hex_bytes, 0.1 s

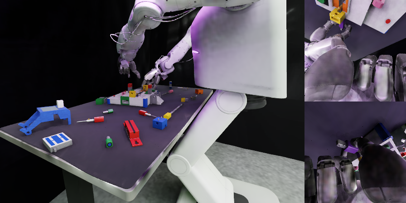R -27 209 1045, -11 96 -24, 95 3 -31, 18, tips -36 -82 196, -34 -106 195, -18 -75 99, 1 -78 90, 19 -87 80. L -130 114 1028, 24 95 18, -71 5 70, 95, tips -58 45 198, -61 157 197, -17 75 101, 3 76 93, 21 82 84. Camera 243, 0 26 97, 100 0 0

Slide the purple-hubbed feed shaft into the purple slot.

7E5805800800800800FB5800800800800800800800800800800800800800800800800800800800800800000800800800800800800800800800800800800800800800
